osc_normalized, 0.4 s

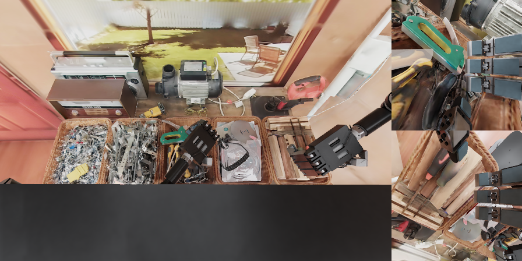R 273 -453 169, 42 -7 -90, -6 -100 5, 44, tips -113 -63 132, -110 -112 131, -86 -132 133, -63 -152 126. L 387 -16 49, 29 40 -87, 95 -5 30, 18, tips -111 71 127, -92 92 122, -69 111 123, -48 130 116. Base. Head 0 63. Camera 42 0 864, 45 -1 -89, 0 -100 1

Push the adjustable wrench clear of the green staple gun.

[0.000, 0.000, 0.000, 0.000, 0.000, 0.000, 0.23, 0.000, 0.000, 0.000, 0.000, 0.000, 0.000, 0.000, 0.000, 0.000, 0.000, 0.000, 0.000, -0.006, -0.012, -0.021, -0.003, -0.020, 0.012, 0.69, 0.000, 0.000, 0.000, 0.000, 0.000, 0.000, 0.000, 0.000, 0.000, 0.000, 0.000, 0.000, 0.000, 0.000, 0.000, 0.000, 0.000]
